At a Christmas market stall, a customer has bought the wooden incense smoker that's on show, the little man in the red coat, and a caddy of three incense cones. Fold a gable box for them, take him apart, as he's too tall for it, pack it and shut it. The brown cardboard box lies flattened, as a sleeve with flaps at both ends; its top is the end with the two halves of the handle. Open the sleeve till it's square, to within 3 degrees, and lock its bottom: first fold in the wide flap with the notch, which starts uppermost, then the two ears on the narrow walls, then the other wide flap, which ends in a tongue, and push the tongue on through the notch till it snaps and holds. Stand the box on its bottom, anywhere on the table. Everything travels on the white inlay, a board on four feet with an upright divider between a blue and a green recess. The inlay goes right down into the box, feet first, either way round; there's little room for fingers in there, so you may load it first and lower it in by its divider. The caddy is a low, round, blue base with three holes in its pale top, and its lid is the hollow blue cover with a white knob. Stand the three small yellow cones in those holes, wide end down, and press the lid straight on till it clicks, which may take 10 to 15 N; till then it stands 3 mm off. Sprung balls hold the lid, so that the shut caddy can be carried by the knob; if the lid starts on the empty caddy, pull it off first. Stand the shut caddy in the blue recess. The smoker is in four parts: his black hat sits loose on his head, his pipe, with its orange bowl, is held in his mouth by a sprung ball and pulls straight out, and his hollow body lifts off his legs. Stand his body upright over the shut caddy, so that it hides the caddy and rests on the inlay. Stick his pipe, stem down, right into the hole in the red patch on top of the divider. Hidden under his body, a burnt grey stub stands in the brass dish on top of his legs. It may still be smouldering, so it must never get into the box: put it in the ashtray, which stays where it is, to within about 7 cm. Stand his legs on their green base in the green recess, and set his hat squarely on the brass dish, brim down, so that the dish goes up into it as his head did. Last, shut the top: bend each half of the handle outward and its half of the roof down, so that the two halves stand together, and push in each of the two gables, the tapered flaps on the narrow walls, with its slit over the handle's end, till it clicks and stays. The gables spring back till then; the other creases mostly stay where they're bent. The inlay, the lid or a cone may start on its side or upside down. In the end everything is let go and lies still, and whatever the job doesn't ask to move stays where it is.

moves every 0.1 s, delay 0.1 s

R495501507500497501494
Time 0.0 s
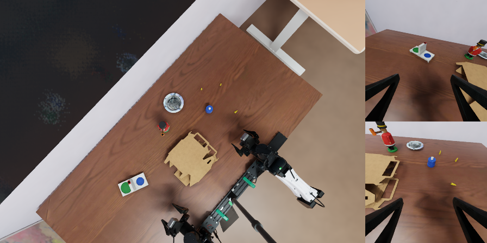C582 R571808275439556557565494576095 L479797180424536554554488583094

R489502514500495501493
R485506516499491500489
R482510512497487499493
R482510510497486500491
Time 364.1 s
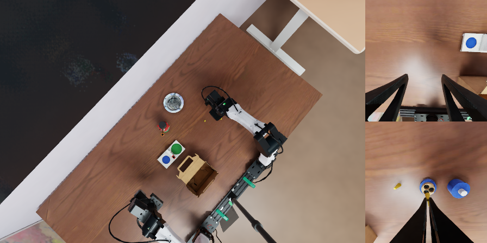C582 R546823310494600505575501566006 L457790195481597515567502574061

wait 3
R499502498
R499503498
R499504497499499499500
R501505496
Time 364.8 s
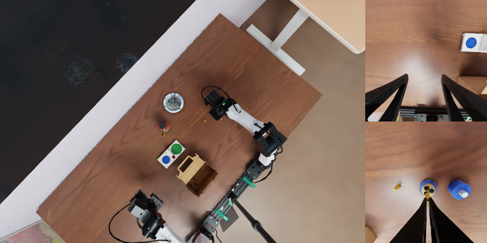C582 R545823310494600505575501566006 L457790195481597515567502574061

R501504497
R501503498
R501502498
R501502497
R501502498
R501502498
R501502498
R501502498
R501502498
R502502498
R502501498
R502502498
R502502498
R501501498
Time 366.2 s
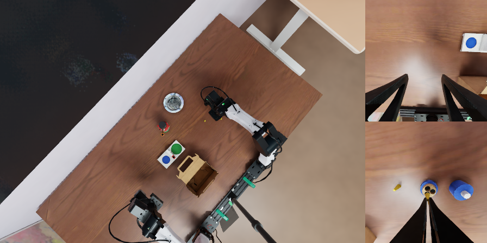C582 R545824310494600505575501566006 L457790195481597515567502574061

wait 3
R501501499500500499500
R501502499
R501504499499500498500
R501505499
R501504500
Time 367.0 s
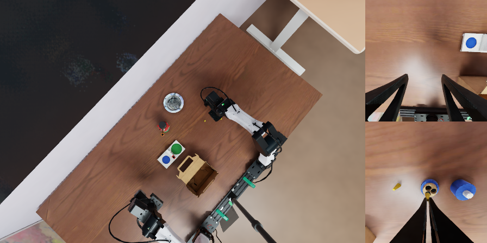C582 R545825309495600504575501566006 L457790195481597515567502574061

R501502500
R501503501499501499500
R501504501
R500504501
R500505501
R500505502
R500506502
R499505502
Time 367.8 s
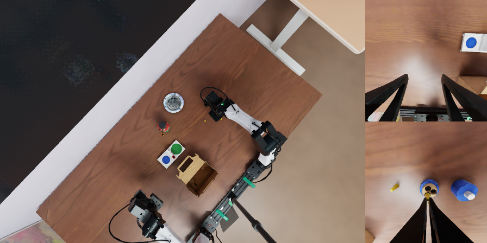C582 R546826309496600503575501566006 L457790195481597515567502574061

R499502502
R498499503
R498499503
R498499503
R498499503
R498499503
R498499503
R498499503
R498499503
R498499503
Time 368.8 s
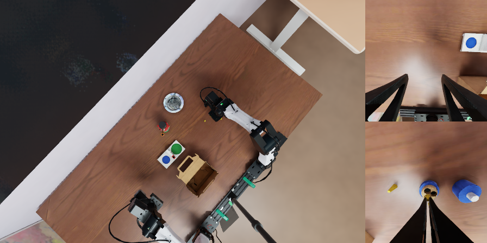C582 R546827309497600502575501566006 L457790195481597515567502574061

R499499502
R499499501
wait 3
R501499500
R501499499
R502500498499500499500
R502500498499499499508
R501500498499500500508
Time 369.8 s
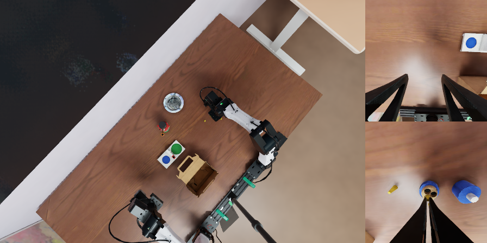C582 R546828309497600502575501566008 L457790195481597515567502574061

R501499498
R501498498
R501498498
R501498498
R501492498501499501500
R501487498
R500479499503499503500
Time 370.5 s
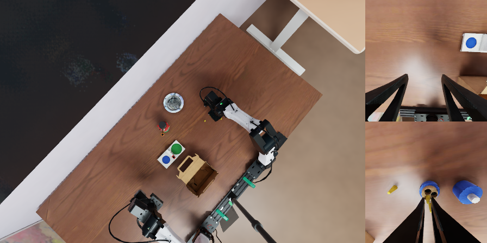C582 R546828309497600502575501566014 L457790195481597515567502574061

R499471501505500504500
R500469501507500506500
R502473500507500506500
R510478493509500508507
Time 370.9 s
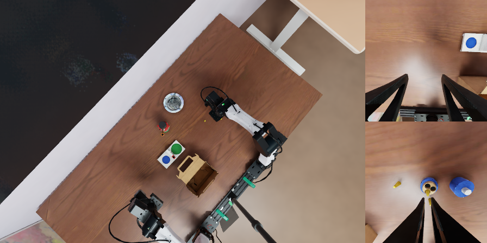C582 R546822309495600504575501566014 L457790195481597515567502574061

R518484487511500509507
R523496483511501509507
R523506486510501509500
R522514487507501506500
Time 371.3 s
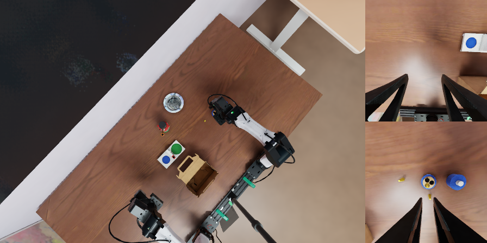C582 R549819306483597517575501566023 L457790195481597515567502574061

R518517489503501502500
R512514493
R508511496
R508509497502500501500
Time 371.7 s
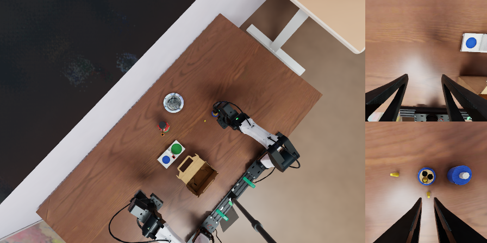C582 R552824303480596521576501565024 L457790195481597515567502574061

R507507497
R508508497500500499500
R506508498
R506510498499500498500
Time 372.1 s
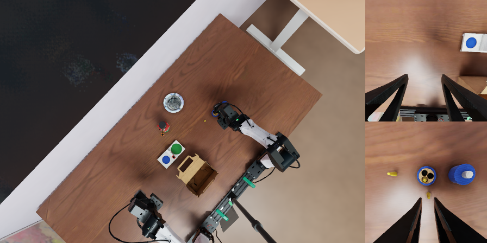C582 R552826303479595522576501565024 L457790195481597515567502574061

R507513497498500497500
R508513496498500497500
R507509497
R506506498
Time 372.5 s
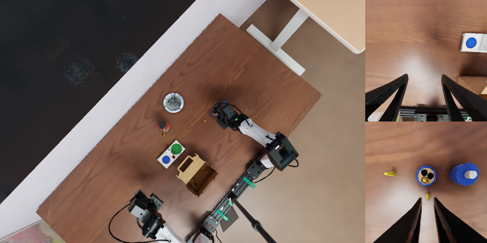C582 R553827303480596521576501565024 L457790195481597515567502574061

R507506497
R507506497
R507506497
R506505498
R504503499
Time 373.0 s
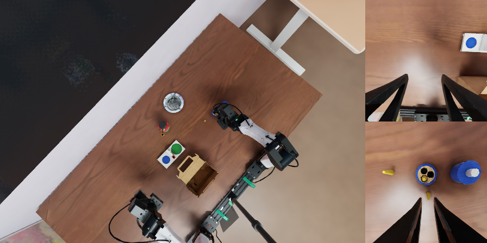C582 R553828303481596521576501565024 L457790195481597515567502574061

R502501500
hold
hold
hold
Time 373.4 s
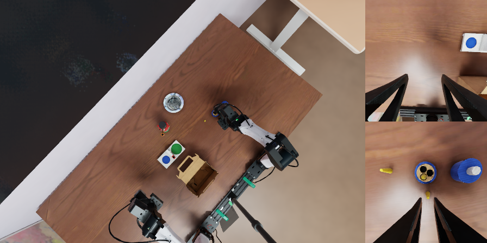C582 R554829302481596520576501565024 L457790195481597515567502574061

R500503501
R500506502
R500507501
R501506500498500499489
R501503499498500499489
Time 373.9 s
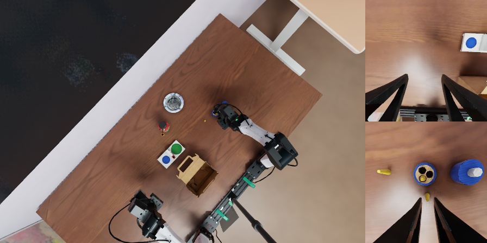C582 R554830303481596521576501565021 L457790195481597515567502574061

R500501500499500500494
hold
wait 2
R499500500500500500494
R499499500500500500494
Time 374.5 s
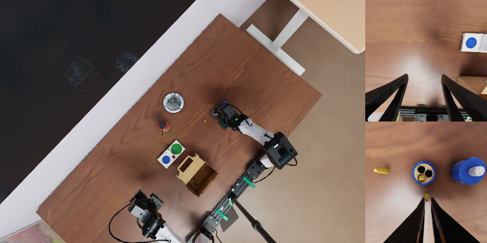C582 R554831303481596520576501565010 L457790195481597515567502574061

hold
hold
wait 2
R499499501500500500508
hold
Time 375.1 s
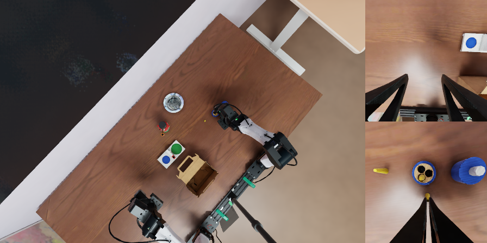C582 R554831303481596520576501565006 L457790195481597515567502574061

hold
hold
R499499501
hold
R499499501
R499499501
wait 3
R499495501
R499492501502500501500
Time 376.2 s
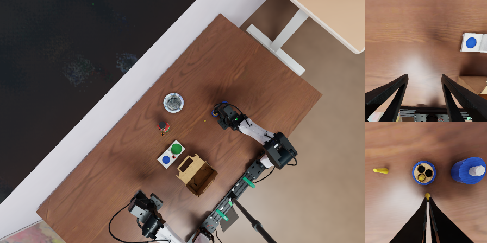C582 R554831303482596520576501565006 L457790195481597515567502574061

R499487501503500502500
R499482501504500503500
R499477501505500504500
R498475502505500505500
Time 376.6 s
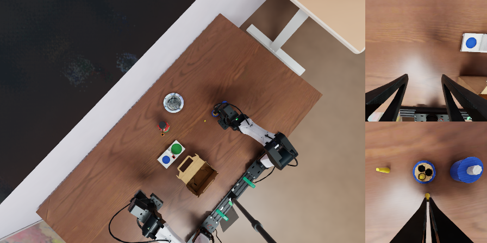C582 R554829303481596520576501565006 L457790195481597515567502574061

R498477502504502503500
R497480503502505501500
R494476507501511500500
R492470511500518499500
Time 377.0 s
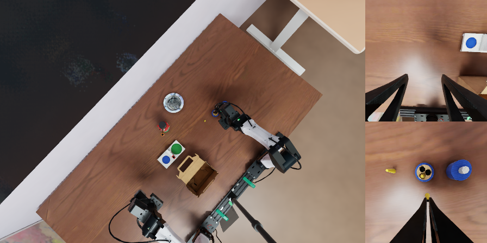C582 R555824303481596521577501564006 L457790195481597515567502574061

R489473514500523497500
R488481516499526495500
R489493516498528494500
R490498517498530493500
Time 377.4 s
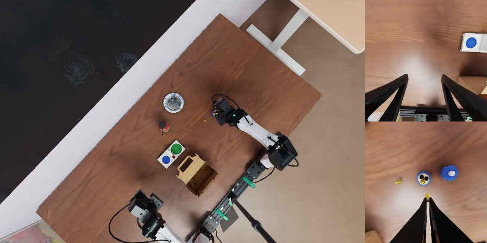C582 R551816306490597520588499548006 L457790195481597515567502574061

R490502516498530494500
R490505516499530494500
R493507512500526495500
R495507510500523495500
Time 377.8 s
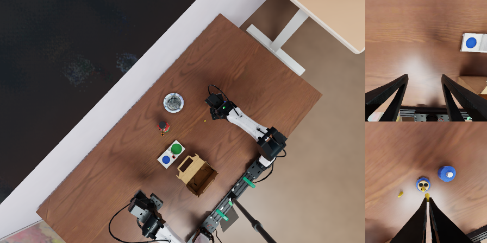C582 R547817311503599515597494523006 L457790195481597515567502574061

R497505507501517496500
R498503505502513497500
R500502503502508498500
R501500502502505498500
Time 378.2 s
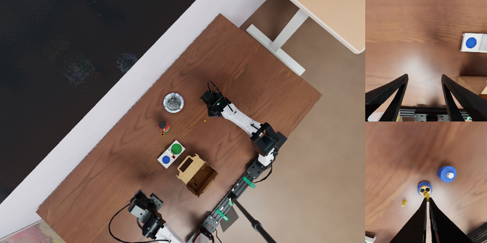C582 R545818313508599513599491507006 L457790195481597515567502574061

R501504501502503497500
R501507501501502497500
R502510501500501497500
R502510500500501497500
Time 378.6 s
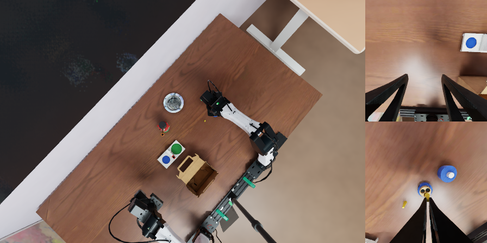C582 R545820313510599512599490504006 L457790195481597515567502574061

R501509500501501497500
R501510501501501497500
R501508501
R501505501
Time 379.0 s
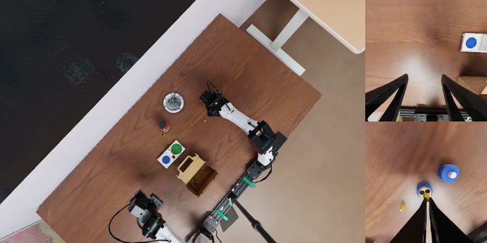C582 R546822313511599511599488504006 L457790195481597515567502574061

R500502501
R500502502
R500502502
R500502502
R501502501
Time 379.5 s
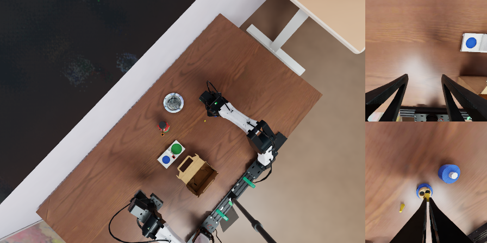C582 R546823313512599511599488504006 L457790195481597515567502574061

hold
hold
hold
R501501499
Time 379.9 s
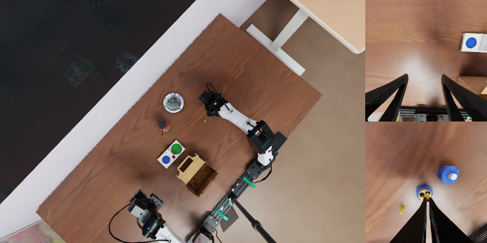C582 R546823313513598513599487503006 L457790195481597515567502574061

R501501498
R501501498
R501501498
R501501499
R501501499
R501501499
hold
R501501499
hold
R501501499
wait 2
R501502498499500499500
R502504498
R502505498498499499500
R502506498498500498500
R501504499
